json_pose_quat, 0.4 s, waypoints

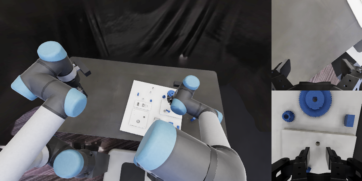R 405 -278 62, -1 4 -100, -6 -100 -4, 28. L 324 255 296, -3 0 -100, -66 -75 2, 85. Camera 40 -42 951, 44 3 -90, 10 -100 2
{"right": {"position": [0.405, -0.278, 0.062], "rotation": [0.021, -0.999, 0.028, 0.004], "gripper": 0.028}, "left": {"position": [0.324, 0.255, 0.296], "rotation": [0.006, 0.935, -0.354, -0.015], "gripper": 0.085}}

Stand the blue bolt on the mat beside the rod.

{"right": {"position": [0.367, -0.277, 0.058], "rotation": [0.137, -0.975, -0.168, -0.042]}}
